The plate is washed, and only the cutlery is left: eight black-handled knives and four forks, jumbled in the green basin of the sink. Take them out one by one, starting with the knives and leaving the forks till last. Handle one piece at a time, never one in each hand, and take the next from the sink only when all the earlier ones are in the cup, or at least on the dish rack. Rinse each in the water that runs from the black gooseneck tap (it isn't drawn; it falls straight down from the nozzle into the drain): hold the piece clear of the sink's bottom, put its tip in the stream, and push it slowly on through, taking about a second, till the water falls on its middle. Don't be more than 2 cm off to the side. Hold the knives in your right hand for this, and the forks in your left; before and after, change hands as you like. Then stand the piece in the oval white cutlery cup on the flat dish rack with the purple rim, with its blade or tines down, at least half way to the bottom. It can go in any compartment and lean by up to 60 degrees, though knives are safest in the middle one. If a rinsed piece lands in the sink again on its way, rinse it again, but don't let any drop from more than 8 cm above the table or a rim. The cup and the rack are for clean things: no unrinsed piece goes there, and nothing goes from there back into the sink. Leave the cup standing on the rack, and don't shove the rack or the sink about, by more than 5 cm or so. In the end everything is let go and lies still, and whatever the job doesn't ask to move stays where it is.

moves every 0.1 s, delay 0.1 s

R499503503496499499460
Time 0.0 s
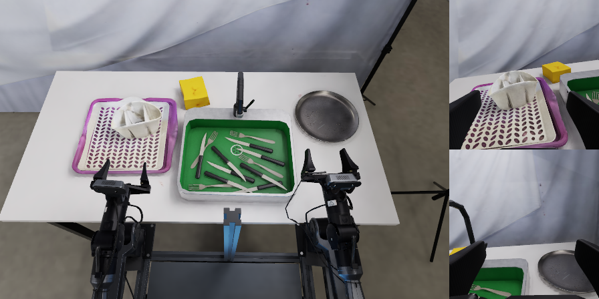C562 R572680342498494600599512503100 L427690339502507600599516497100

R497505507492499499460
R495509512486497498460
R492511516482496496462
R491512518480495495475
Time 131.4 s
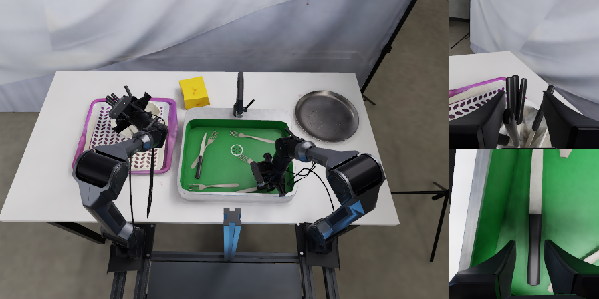C562 R541738336487598488479509597031 L410693397432523570565474571042

R496513503 L513488486
R496507502 L513486482
R496504502 L511487482
R496503502 L506492487
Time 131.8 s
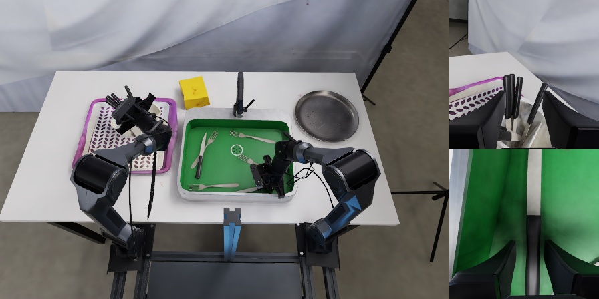C562 R541741336487599489479508598031 L415689394433522571566473570042

R497502502 L504494489
R497502502 L504495489
R497501501 L504494489
R498501501 L504495490
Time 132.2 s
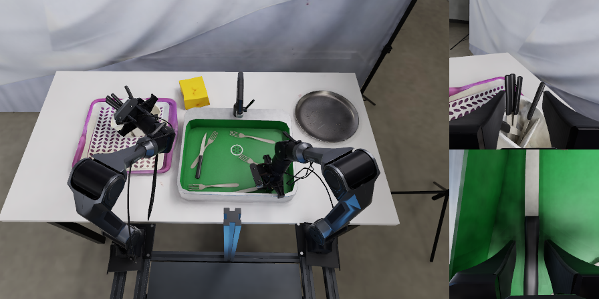C562 R540742337486599490480507598031 L417687391433522571566473571042

L503495491
L503496492
L503496492
L502496493
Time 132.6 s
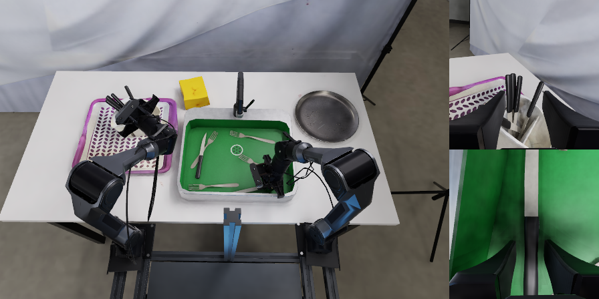C562 R540742337486598490480507598031 L419685389433522571566473571042

L501497495
L500499496
L499499497
L499499498
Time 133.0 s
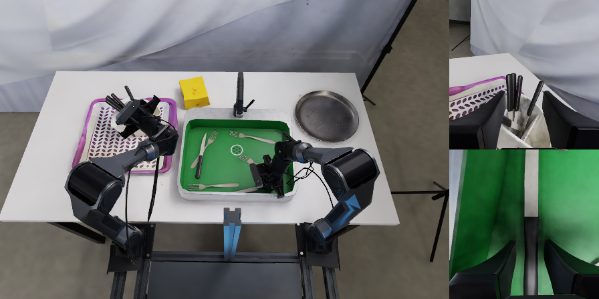C562 R540742337486598490480507598031 L420685388432522570566474571042

L499500498
L499500498
L499499498
hold
hold
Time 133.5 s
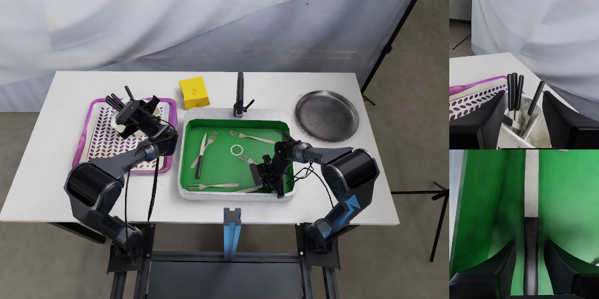C562 R540742337486598490480507598031 L419685387432523570565474571042

hold
hold
R500500500500501500469
R500500500500501500469
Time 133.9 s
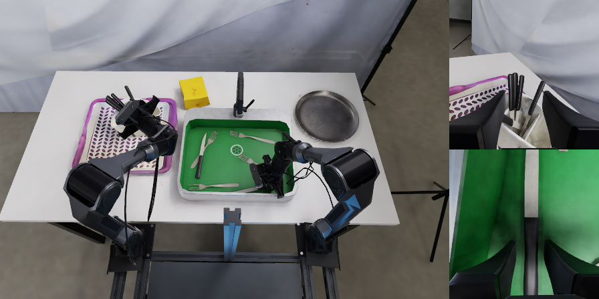C562 R540742337486599490480507598024 L419685387432523570565474572042

R501500499499501499483
R501500498499501499485
R501500498499500500485
R501500498499500500485
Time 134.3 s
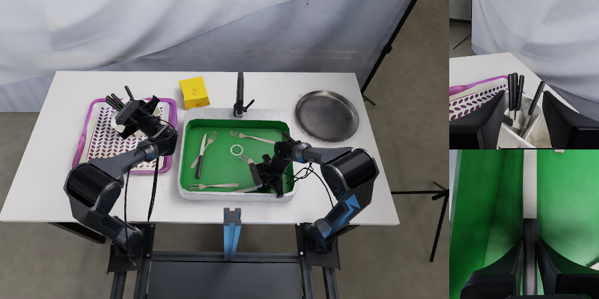C562 R540742337486599491481506598016 L419685387432523570565474572042

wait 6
R501492500
R502484502
R502471507
R502459515504500500490
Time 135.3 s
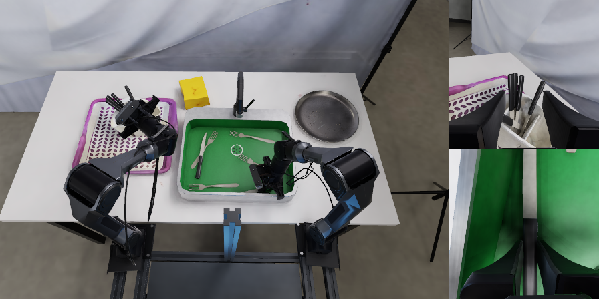C562 R540740335486598486480511597016 L419685387432523570565474572042

R502455523509500501490
R504456527512501500490
R507465536518502500490
R510473544524503499490
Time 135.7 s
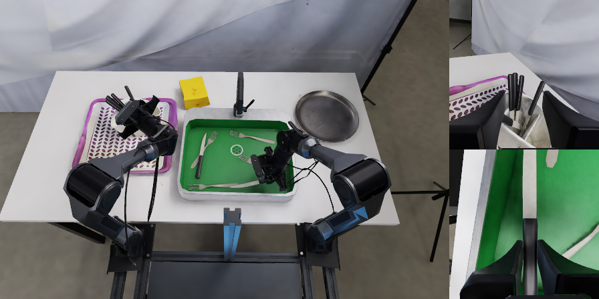C562 R540729339486599491481507598016 L419685387432523570565474572042

R512480550528504499490
R512483556531504499490
R513485558532503499490
R515487555532502499490
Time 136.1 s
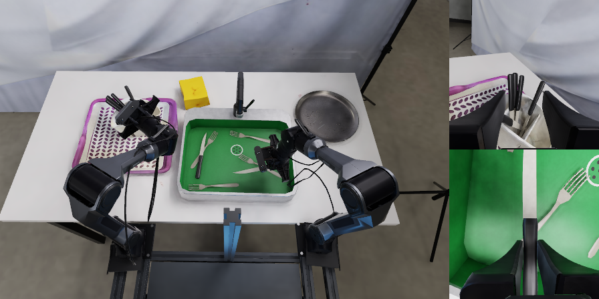C562 R544724352489598514484485597016 L419684387432523570565474571042

R515486554532500500490
R514485554532499500490
R512482553532497501490
R510481552532495501490
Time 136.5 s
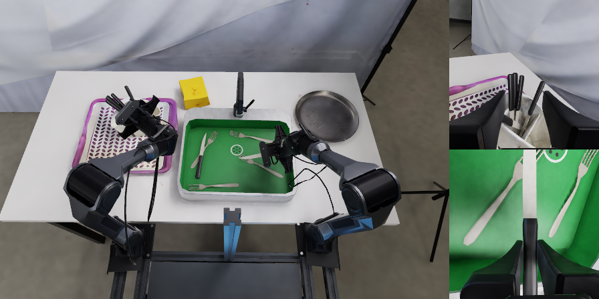C562 R550724368491589544483455588016 L419684387432523570565474571042

R507480549531491502490
R504479547530489504490
R501478543528487506490
R499477539526485507490
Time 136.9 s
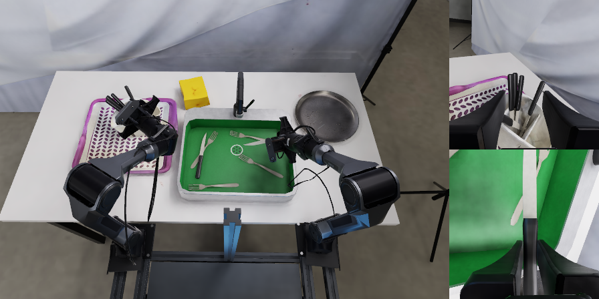C562 R553722380486576564479435573016 L419684387432523570565474571042

R495475534524483509490
R491474529521481511490
R488473523519481514490
R487471518517480517490
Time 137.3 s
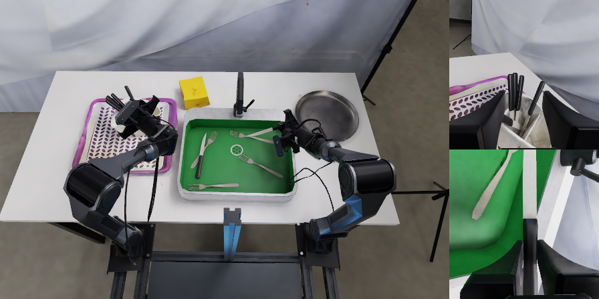C562 R554719391467558575475418552016 L419684387432523570565474571042

R481467515517480518490
R476464511516480519490
R479469507513486514490
R487475504509491508490
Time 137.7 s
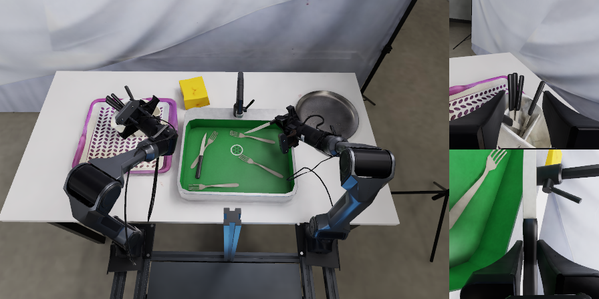C562 R550715395447543573481410539016 L419684387432523570565474571042

R493481503506495504490
R496484503505497503490
R496484503505497503490
R496484503505498503490
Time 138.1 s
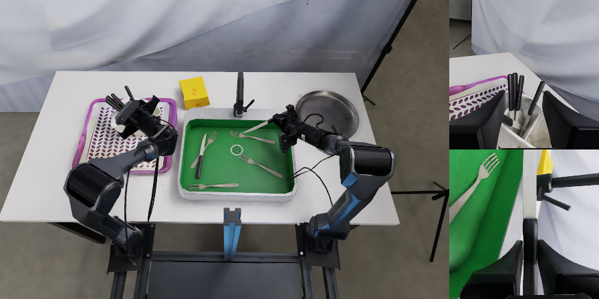C562 R548713395443540572482409536016 L419684387432523570565474571042

R496487503504498503490
R498491501503499502490
R499494501
R500497500
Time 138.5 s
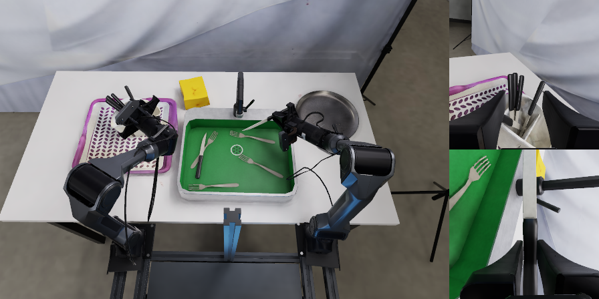C562 R547710396441536572484407533016 L419684387432523570565474571042

R500498500
hold
hold
hold
hold
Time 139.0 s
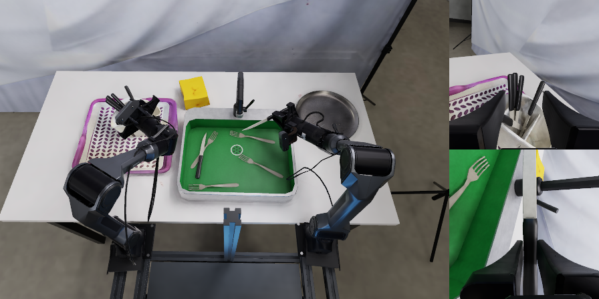C562 R547710396441535572484407532016 L419684387432523570565474571042

hold
hold
R496500498 L504501503500503498500
R491500495 L508500506501507497500
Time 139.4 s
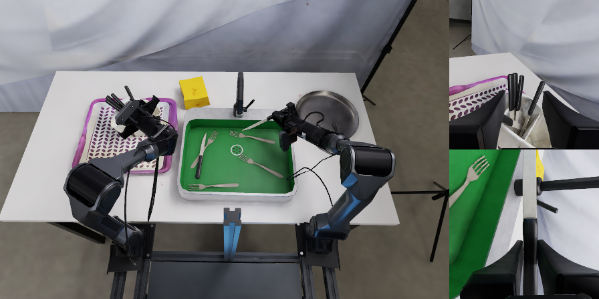C562 R547709396441535573484407532016 L419684387432523570565473571042

R485501491 L515501509502512494500
R479504487 L519501511502516493500
R477506486 L522502512502518493500
R477506486 L524502511501519493500
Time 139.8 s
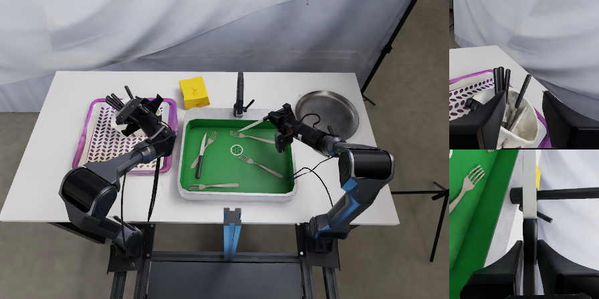C562 R542708394440533573485406530016 L425684390444526579572467562042

R478506486 L524503510501519494500
R478506486 L525503508500520494500
R478506486 L526503507499520495500
R478506486 L526503506499520495500
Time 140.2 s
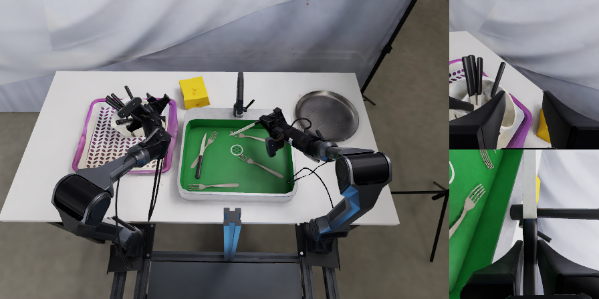C562 R534708389440533573485406530016 L434683394464528589580460545042

R478506485 L527503504498520496500
R478506485 L528503502498520497500
R478506485 L528503500497520498500
R479506485 L528503499496520498500
